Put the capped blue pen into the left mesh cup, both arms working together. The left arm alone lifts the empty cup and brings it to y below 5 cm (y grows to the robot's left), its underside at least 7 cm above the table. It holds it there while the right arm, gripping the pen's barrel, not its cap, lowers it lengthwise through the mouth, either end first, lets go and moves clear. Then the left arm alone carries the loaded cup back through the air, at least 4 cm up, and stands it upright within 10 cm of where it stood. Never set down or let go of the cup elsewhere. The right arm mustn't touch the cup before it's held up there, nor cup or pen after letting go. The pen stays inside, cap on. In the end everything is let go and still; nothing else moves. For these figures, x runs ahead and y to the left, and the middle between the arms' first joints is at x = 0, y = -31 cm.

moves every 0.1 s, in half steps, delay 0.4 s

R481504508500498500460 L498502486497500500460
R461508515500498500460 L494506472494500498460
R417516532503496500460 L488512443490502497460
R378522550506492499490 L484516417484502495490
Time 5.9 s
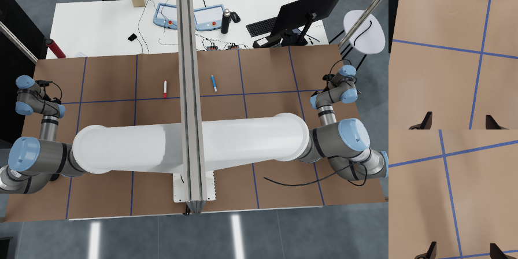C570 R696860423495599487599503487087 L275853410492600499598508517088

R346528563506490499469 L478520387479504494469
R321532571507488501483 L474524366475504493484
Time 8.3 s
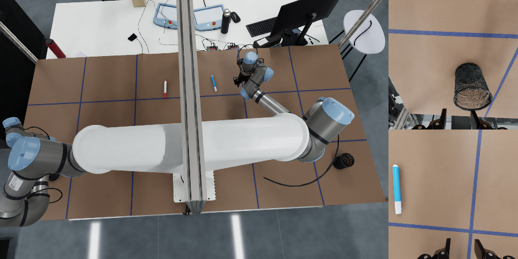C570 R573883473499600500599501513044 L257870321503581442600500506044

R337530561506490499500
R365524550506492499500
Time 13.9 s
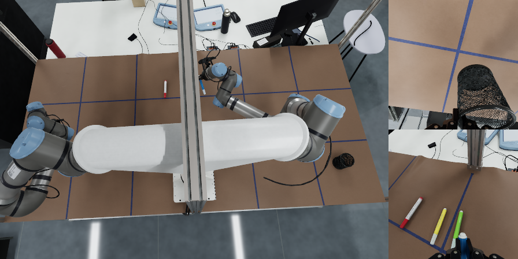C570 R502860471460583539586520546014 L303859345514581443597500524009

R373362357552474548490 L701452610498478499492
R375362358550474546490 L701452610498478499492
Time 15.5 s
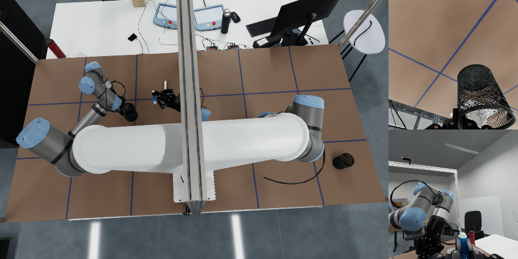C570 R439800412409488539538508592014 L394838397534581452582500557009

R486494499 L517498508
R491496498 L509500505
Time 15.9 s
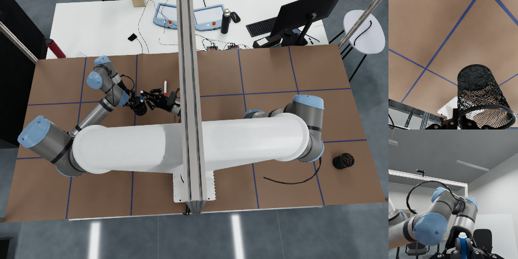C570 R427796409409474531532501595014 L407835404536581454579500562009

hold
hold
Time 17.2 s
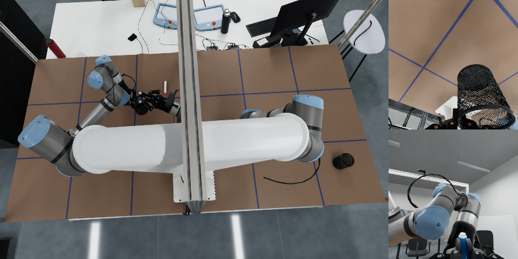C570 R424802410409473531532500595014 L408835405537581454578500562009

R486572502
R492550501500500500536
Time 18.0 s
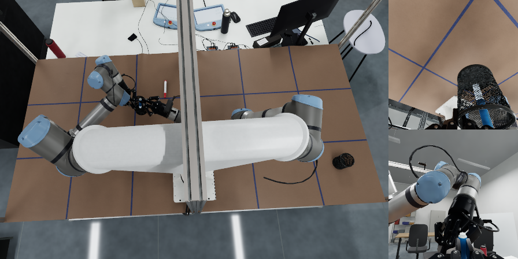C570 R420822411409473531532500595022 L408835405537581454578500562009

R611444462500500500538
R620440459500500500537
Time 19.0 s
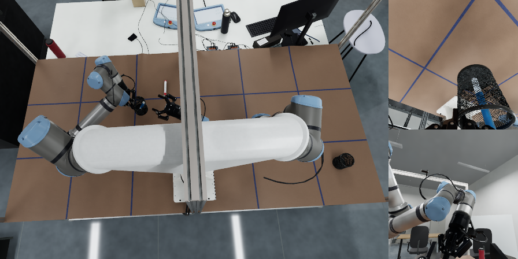C570 R442811404409472530532500595087 L407835404536581454579500562009

L312536390500522500492
L310538386500522500492
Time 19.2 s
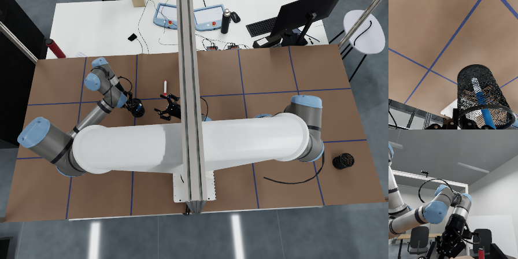C570 R444809403409472530532500595087 L400837400535581453580500560009

L310538386500522500492
L308538385498522499492
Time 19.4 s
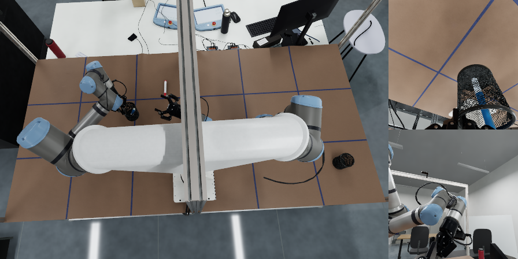C570 R445809403409472530532500595087 L391839395533581452583500556009

L308536385500522500492
L307536386500522500492
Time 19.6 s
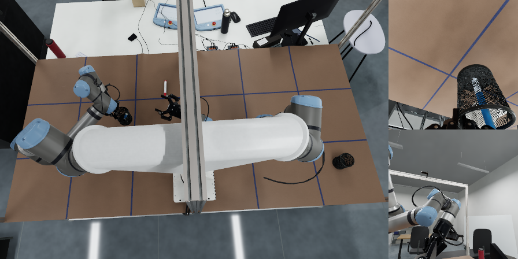C570 R445809403409472530532500595087 L379841388531581450585500552009

L307536386500522500492
L307538386500522500492
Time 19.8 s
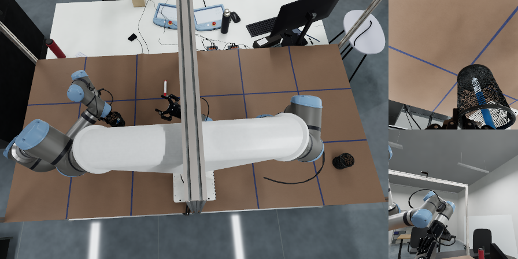C570 R445809402409472530532500595087 L365844380528581448588500547009

L308538385500522500492
L308538385498522499492
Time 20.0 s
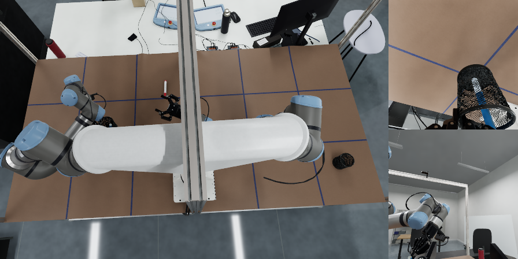C570 R445809402409472530532500595087 L356845375526581447590500544009

L308538385498522499492
L308538385498522499492
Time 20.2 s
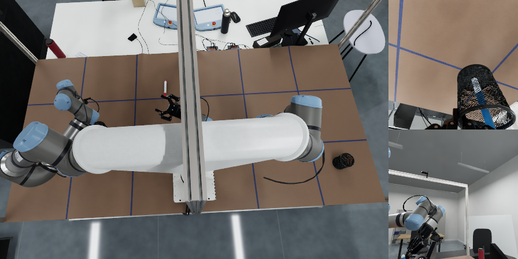C570 R445809402409472530532500595087 L345848368524581447592500540009

L307540384500522500492
L307540384500522500492
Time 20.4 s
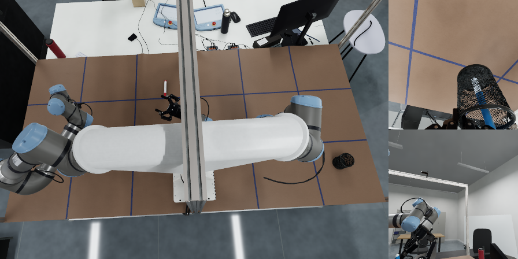C570 R445809402409472530532500595087 L330850360520581445594500535009

L307540384500522500492
L307540384500522500492
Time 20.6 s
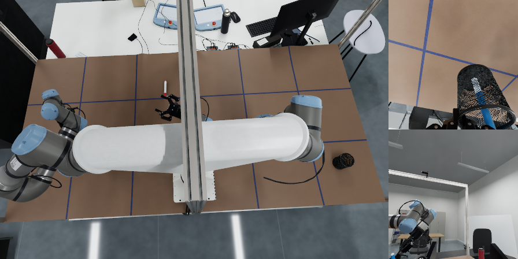C570 R445809402409472531532500595087 L322852355519581445595500532009

L307540384499522502492
L308540385499522502492
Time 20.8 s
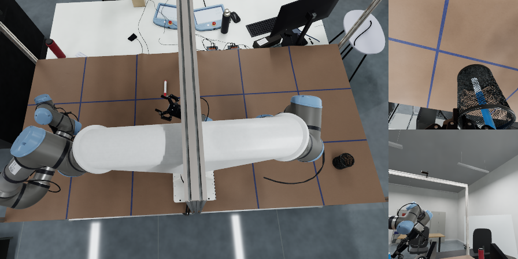C570 R445809402409472531532500595087 L310854348516581444596500527009

L308540385497522500492
L325556390498520499492
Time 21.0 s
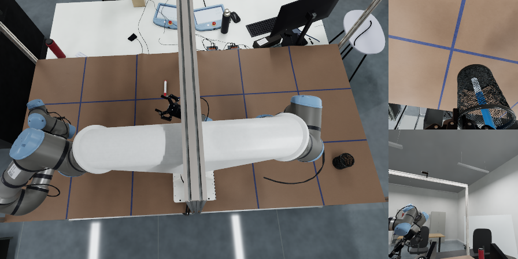C570 R445809402409472530532500595087 L299857341513581443597500523009

L342572393498518499492
L381594408500514500492
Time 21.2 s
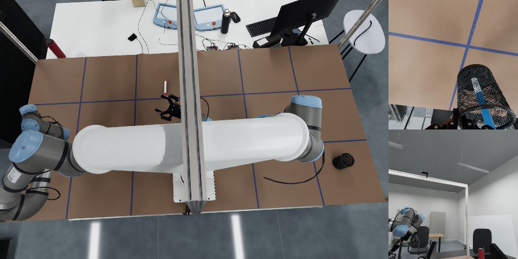C570 R445809402409472530532500595087 L287859335511581443598500518009

L413612423500510500492
L447608441500506500492
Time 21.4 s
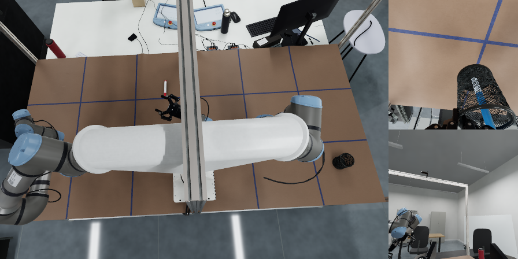C570 R445809402409472530532500595087 L276862328508581442599500514009

L472600458
L485578473
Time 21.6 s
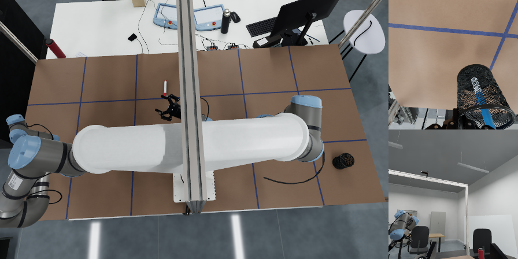C570 R445809402409472530532500595087 L266866322506581442600500510009

L493560482
L497538490498500499523
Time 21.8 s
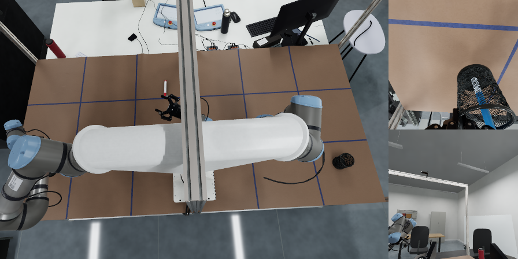C570 R445809402409472530532500595087 L260872317504581442600500507009

L498522493498500499523
L499500502500500500523
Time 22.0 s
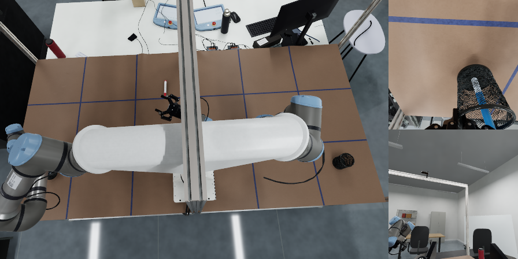C570 R445809402409472530532500595087 L258878315504581442600500506009

L498484509500500500523
L498456526500500500515
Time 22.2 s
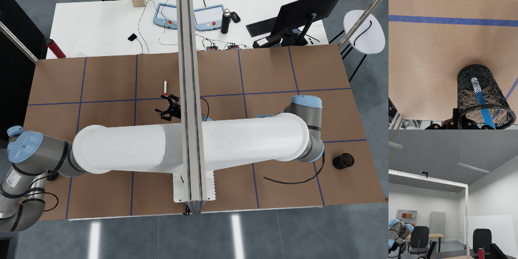C570 R445809402409472530532500595087 L257882314504581442600500506009

L497430543
L497408556
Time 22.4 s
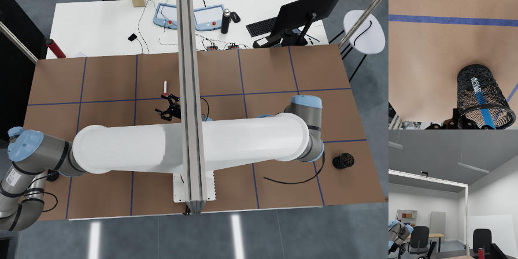C570 R445809402409472530532500595087 L257884313504581442600500506017

L495392565
L498398559500502500540
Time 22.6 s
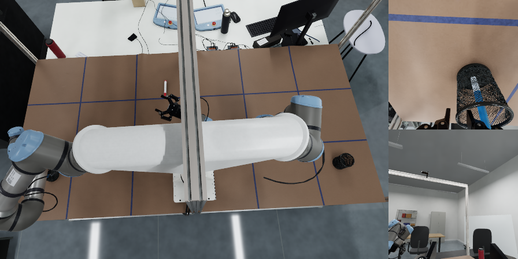C570 R445809402409472530532500595087 L257883314504581442600500506032

L498410552500502500540
L499436534500502500540
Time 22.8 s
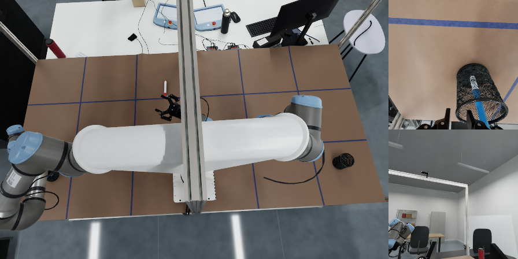C570 R445809403409472530532500595087 L257878317504581442600500506032

L498460522500500500540
L499478512498500499540
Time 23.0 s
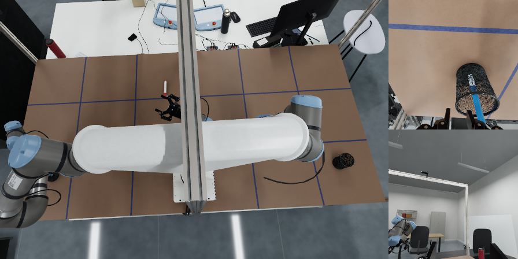C570 R445809403409472530532500595087 L256872321504581442600500506032

L501488506498500499529
L500494503498500499516
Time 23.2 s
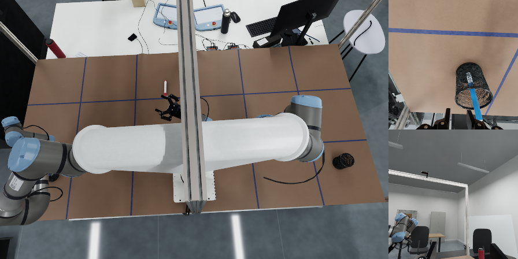C570 R445809402409472530532500595087 L256868323503581442600500506038

L500498500500500500516
L500498500500500500507
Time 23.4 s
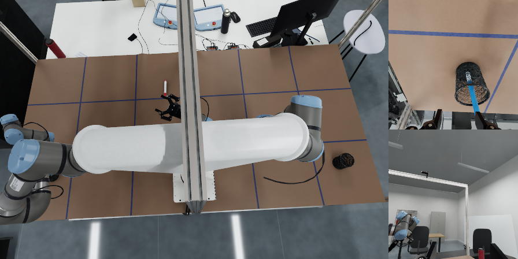C570 R445809402409472530532500595087 L256865325503581442600500506066

hold
hold
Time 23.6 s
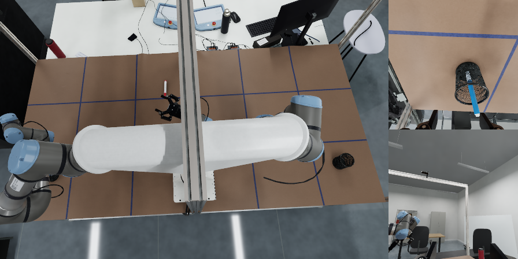C570 R445809402409472530532500595087 L256864325504581442600500506077

hold
hold
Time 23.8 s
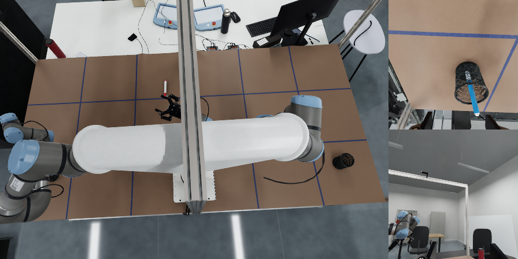C570 R445809402409472530532500595087 L256864325504581441600500506087

hold
hold
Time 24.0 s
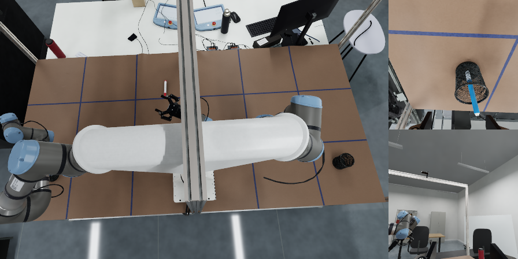C570 R445809402409472530532500595087 L256864325504581441600500506088

hold
hold
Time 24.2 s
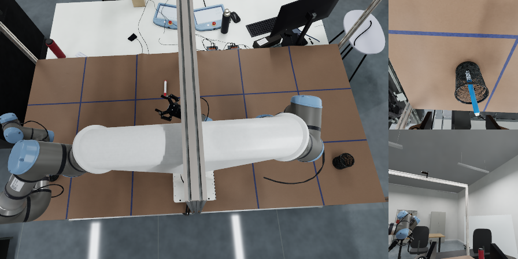C570 R445809402409472530532500595087 L256864325504581441600500506088

hold
hold
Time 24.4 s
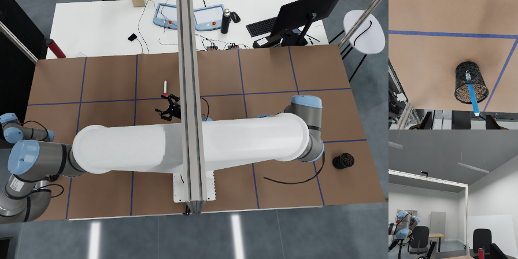C570 R445809402409472530532500595087 L256864325504581441600500506088

hold
hold
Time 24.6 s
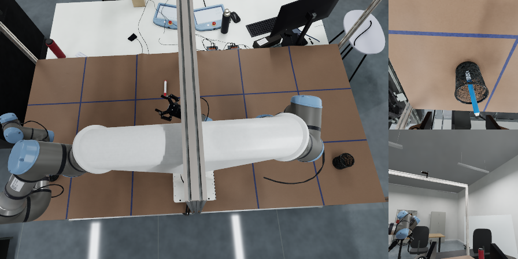C570 R445809402409472530532500595087 L256864325504581441600500506088

hold
hold
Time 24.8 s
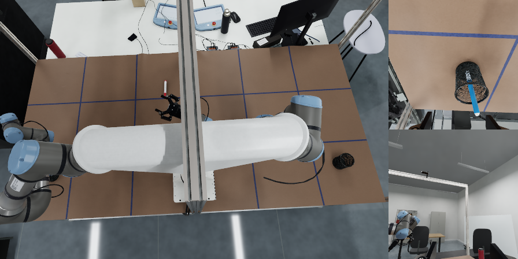C570 R445809402409472530532500595087 L256864325504581441600500506088

done
